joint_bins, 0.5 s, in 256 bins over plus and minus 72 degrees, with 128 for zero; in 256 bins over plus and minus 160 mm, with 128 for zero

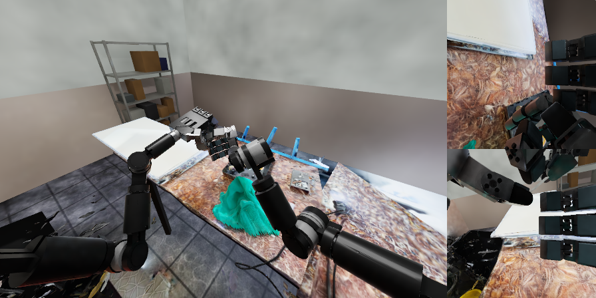R joints 152 -105 -106 -65 -38 77 102, 635 73 232, -1 98 -21, -50 18 85, 21, tips -113 -70 127, -96 -96 124, -72 -114 124, -49 -131 117. L joints -115 -95 -106 106 -49 -50 -119, 629 67 236, 22 -12 -97, 97 -1 23, 28, tips -111 67 130, -106 107 117, -77 120 120, -53 137 116. Torso joints 179. Base. Camera 34 1 600, 83 -1 -55, 0 -100 0

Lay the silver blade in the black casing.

128 128 128 128 128 128 128 0 128 125 125 135 137 121 138 142 118 137 142 118 128 129 128 128 128 128 128 59 128 127 129 128 128 129 128 128 128 128 128 128 128 128 128 128
